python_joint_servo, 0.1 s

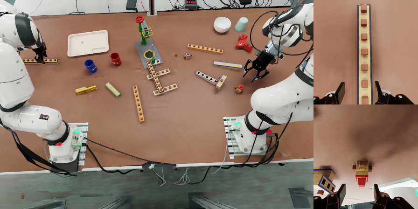R joints -16 12 -7 -139 17 107 8, 287 -577 89, -50 50 -71, -70 -72 -1, 54. L joints -10 32 29 -121 -4 152 -68, 547 758 42, 0 25 -97, 100 -5 -1, 57. Camera -257 11 1030, 39 -1 -92, -5 -100 -1
right.servo_j([-0.281, 0.217, -0.123, -2.425, 0.303, 1.868, 0.144])
right.gripper.move(0.054)
left.servo_j([-0.168, 0.554, 0.511, -2.120, -0.073, 2.658, -1.192])
left.gripper.move(0.057)

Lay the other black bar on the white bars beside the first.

right.servo_j([-0.281, 0.218, -0.124, -2.428, 0.300, 1.872, 0.147])
left.servo_j([-0.141, 0.609, 0.487, -2.085, -0.093, 2.692, -1.182])
left.gripper.move(0.058)
